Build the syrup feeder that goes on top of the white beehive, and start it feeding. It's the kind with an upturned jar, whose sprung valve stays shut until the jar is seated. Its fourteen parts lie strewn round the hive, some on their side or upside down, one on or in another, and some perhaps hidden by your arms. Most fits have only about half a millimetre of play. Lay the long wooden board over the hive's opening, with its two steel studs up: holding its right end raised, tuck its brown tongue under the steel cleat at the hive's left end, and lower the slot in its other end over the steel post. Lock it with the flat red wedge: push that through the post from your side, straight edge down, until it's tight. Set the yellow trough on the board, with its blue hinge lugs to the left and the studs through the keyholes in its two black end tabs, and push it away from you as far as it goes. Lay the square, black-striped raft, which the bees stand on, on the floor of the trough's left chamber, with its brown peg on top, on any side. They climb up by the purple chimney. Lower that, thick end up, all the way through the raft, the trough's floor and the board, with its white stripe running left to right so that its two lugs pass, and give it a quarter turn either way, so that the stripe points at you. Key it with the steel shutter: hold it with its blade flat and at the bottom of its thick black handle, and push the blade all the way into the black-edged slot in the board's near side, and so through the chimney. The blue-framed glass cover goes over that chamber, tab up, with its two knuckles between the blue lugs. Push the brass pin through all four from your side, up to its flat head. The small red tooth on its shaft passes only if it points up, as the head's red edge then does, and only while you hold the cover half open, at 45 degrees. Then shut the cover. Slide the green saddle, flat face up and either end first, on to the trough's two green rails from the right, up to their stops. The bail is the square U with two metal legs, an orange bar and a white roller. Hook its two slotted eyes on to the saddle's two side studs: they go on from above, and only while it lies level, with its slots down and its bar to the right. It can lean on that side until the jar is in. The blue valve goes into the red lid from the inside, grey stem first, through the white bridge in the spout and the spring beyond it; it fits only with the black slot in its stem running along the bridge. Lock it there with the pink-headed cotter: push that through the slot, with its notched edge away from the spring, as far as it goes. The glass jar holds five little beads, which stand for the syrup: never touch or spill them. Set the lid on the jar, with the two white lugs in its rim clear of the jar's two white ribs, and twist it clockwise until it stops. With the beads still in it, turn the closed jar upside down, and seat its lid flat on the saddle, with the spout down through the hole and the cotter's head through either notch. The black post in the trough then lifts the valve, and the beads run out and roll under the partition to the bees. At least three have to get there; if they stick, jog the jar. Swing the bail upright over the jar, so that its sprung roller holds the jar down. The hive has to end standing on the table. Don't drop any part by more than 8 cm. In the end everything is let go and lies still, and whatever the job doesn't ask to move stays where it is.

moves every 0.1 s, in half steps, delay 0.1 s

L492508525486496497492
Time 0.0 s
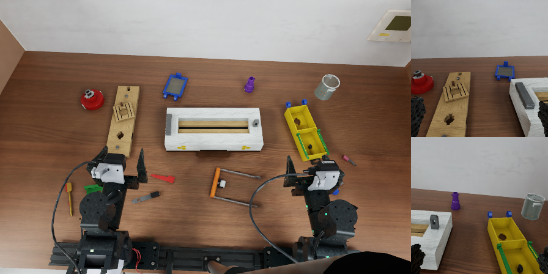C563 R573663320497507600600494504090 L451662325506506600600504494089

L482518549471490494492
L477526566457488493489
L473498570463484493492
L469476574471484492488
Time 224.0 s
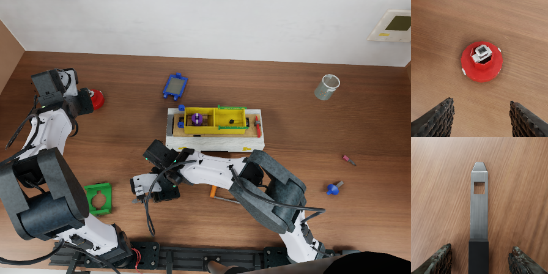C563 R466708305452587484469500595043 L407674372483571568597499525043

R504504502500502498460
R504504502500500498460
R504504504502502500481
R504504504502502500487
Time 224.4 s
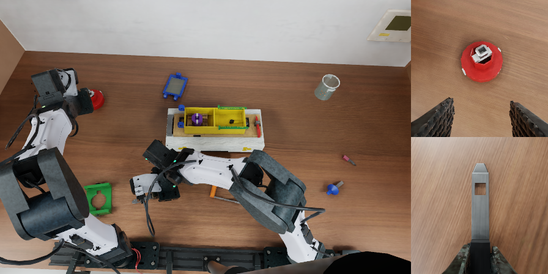C563 R466708304453586483469501595014 L407674372483571568597499525043

R504504504502502498487
R506502504502502498487
R506480504
R506458506
R505434508
R499414510504502506490
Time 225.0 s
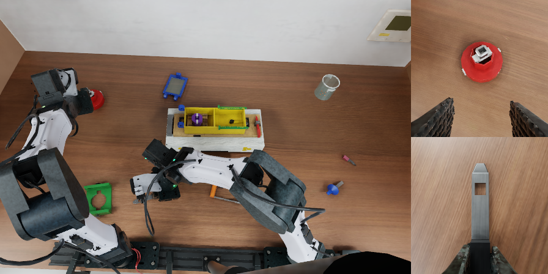C563 R467707304456588483469503595014 L407674372483571569597499525043

R493420513507502512490
R483426515507500518490
R483438511505500516490
R485444509505500516490
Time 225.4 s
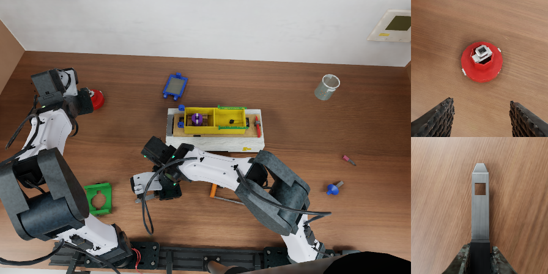C563 R469704304459590483470504595014 L407674372483571569597499525043

R487446509505500516490
R487446509505500516490
R486454507503500514490
R490472503501500510490
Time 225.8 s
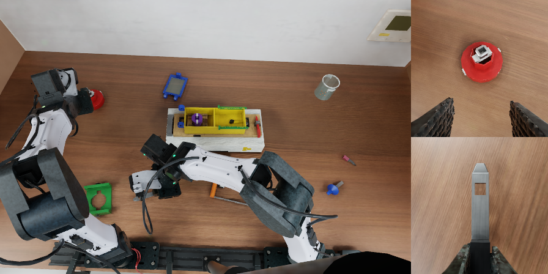C563 R468699305456589485470501595014 L407674372483571569597499525043

R494488498
R496496498
hold
hold
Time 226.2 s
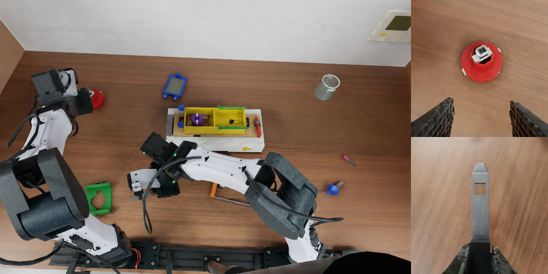C563 R467697305454587485470500595014 L407674372483571569597499525043

hold
hold
hold
R511488507500516500490
R519478513500532500490
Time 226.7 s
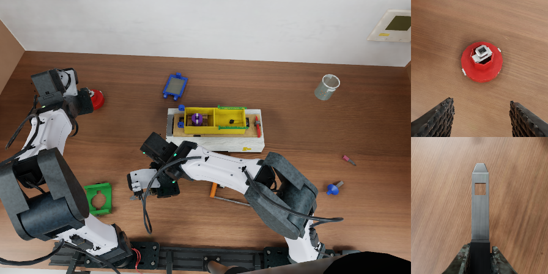C563 R466697304453587485470501595014 L407674372483571569597499525043

R531476514500546498490
R545490513497554492490
R551506514495558488490
R551512514493560486490
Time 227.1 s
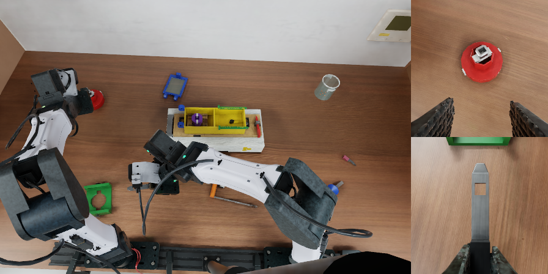C563 R467688307446584496489498599014 L407674372483571569597499525043

R549514516495560488490
R549512516495560488490
R551514518497562488490
R552516520497562488490
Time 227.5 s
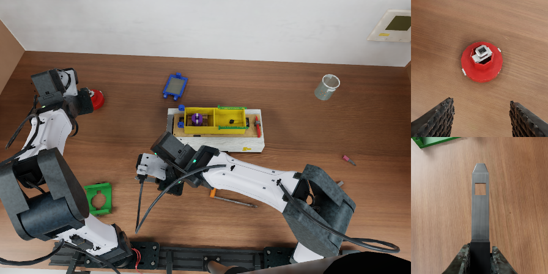C563 R472686309447585508514500599014 L407674372483571569597499525043

R551518518497562488490
R549518516497560490490
R549520514499560490490
R551520512499560490490
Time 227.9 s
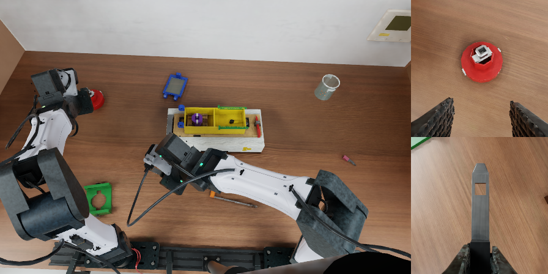C563 R478684313453585522545502589014 L407674372483571569597499525043

R551522514499560490490
R553524514499560488490
R555526514499560488490
R555526514499560488490
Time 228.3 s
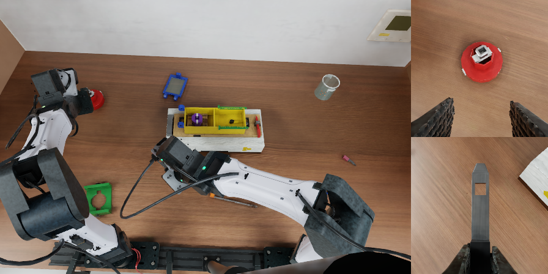C563 R482683316460586533568503573014 L407674372483571569597499525043

R555524514501560490490
R553522514501560490490
R551522516503560490490
R549520518503560490490
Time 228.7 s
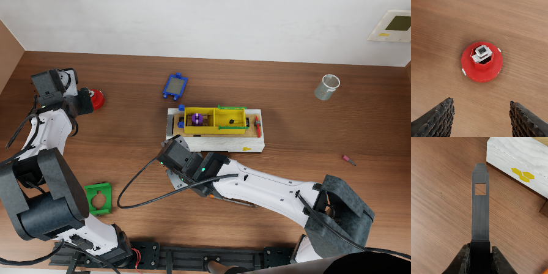C563 R488684318473587540586503551014 L407674372483571569597499525043

R548520523505562492490
R542520525506560494490
R542528529505560492490
R542536529503558490490
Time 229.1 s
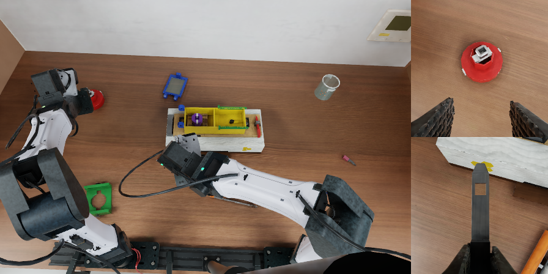C563 R493684320483588545596504528014 L407674372483571569597499525043

R536534525505544488490
R526528526505530490490
R520524531507518489490
R520526533505512488490
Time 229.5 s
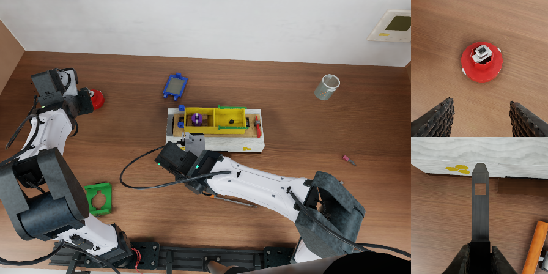C563 R496686322493588547600505507014 L407674372483571569597499525043

R518528531505510486490
R516526531505508486490
R514524531505506486490
R516524529505506486490
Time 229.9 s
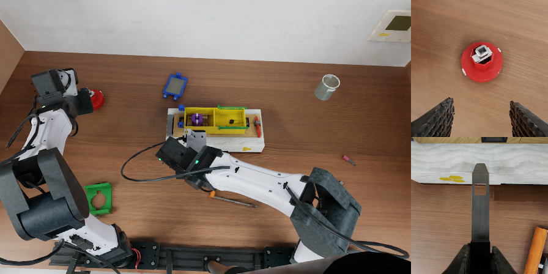C563 R497687325494588547600505503014 L407674372483571569597499525043

R516524523505504486490
R515524517505502486490
R515524513505502486490
R515524513503502484490
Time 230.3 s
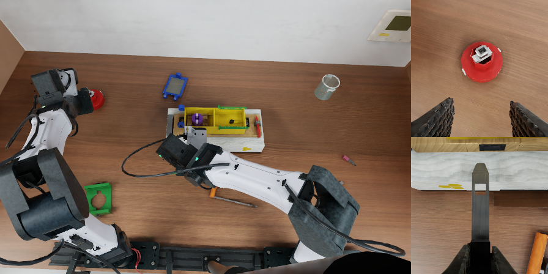C563 R497686326495588548600505502014 L407674372483571569597499525043

R517526513503502484490
R517526513503502484490
R517522509503502486490
R512512505503500490490
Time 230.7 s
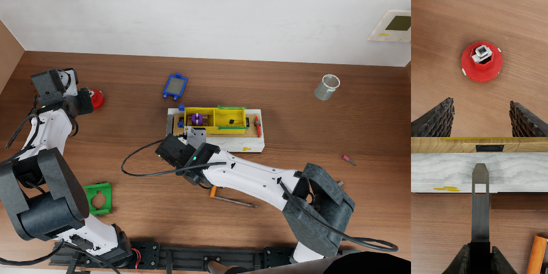C563 R497688327497588548600503501014 L407674372483571569597499525043

R508504501502500494490
R506504500
R502504498
R502504498
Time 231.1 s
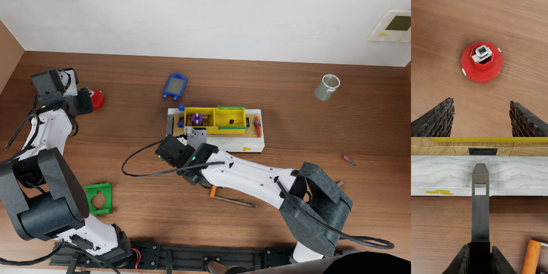C563 R499689328501587550600499501014 L407674372483571569597499525043

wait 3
R500500504
R501500510
R501500514500500502490
R497498516
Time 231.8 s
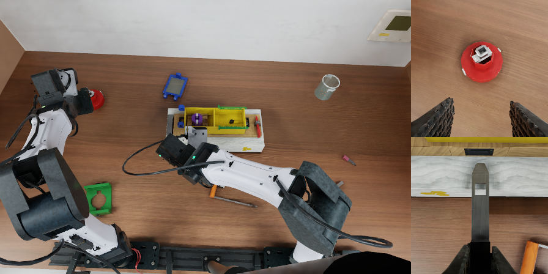C563 R500690329502587549600498500014 L407674372483571569597499525043

R493496513
R491496509
R486494507500500506490
R486492505501500508490
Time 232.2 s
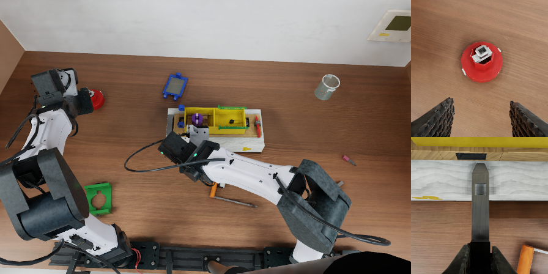C563 R501690330503587549600496500014 L407674372483571569597499525043

R486494505501500508490
R486494505501500508490
R490494503
R492496501
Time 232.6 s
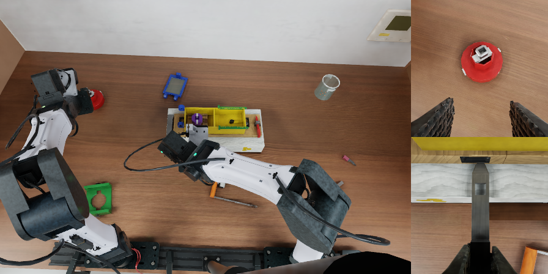C563 R500690331502587549600498500014 L407674372483571569597499525043

R496496500
R498496500
hold
hold
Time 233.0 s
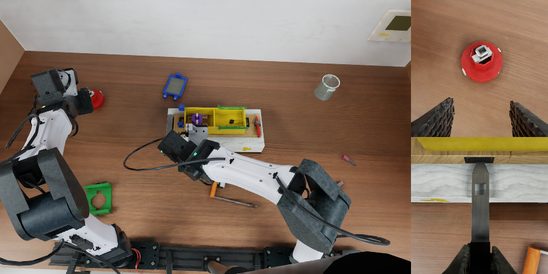C563 R499690331500587549600499501014 L407674372483571569597499525043

hold
hold
R498496500
R498494502
R498496500
R500498500
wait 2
R502500502
hold
R502500506
R500500506
R501500508
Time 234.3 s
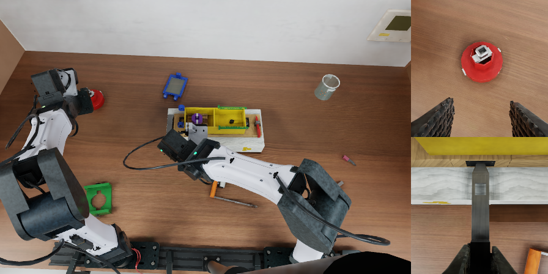C563 R499689331500587549600500500014 L407674372483571569597499525043

R499500508
R499500508
R499500510
R499500512
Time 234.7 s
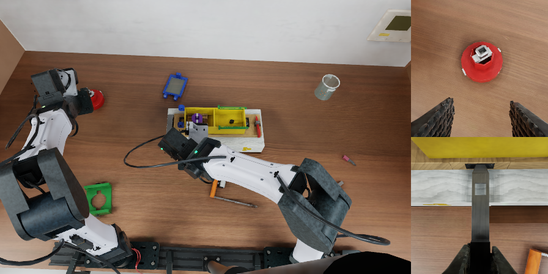C563 R499689332499587549600501500014 L407674372483571569597499525043

R499500514
R499500512
R499502512
R501502512
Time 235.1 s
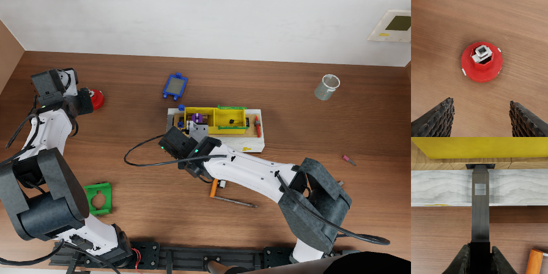C563 R499689332499588548600502500014 L407674372483571569597499525043

R501502512
R501502512
R501500510
R502500506
hold
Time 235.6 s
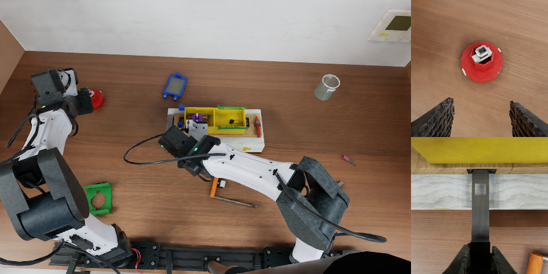C563 R499689333499588548600501500014 L407674372483571569597499525043

hold
hold
R500500506502502500508
R501500512
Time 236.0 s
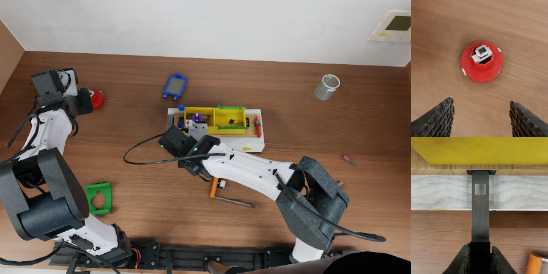C563 R499689333500587549600500501014 L407674372483571569597499525043

R501498516
R501498516
R499498516
R499498516502500502500
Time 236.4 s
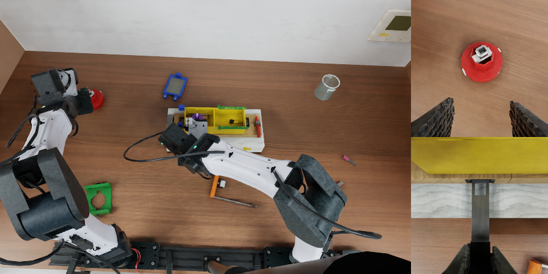C563 R499690335500587549600500500014 L407674372483571569597499525043

R499498518
R499498516
R499496516
R499496516502500502500
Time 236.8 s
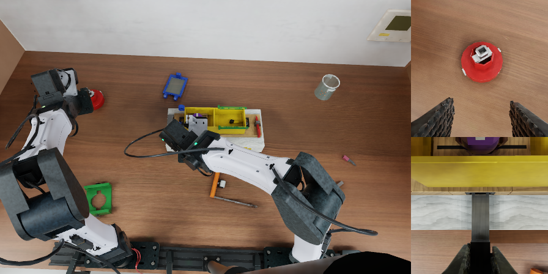C563 R499690338500587550600500500014 L407674372483571569597499525043

R499496518
R499496518
R499496518
R499496518
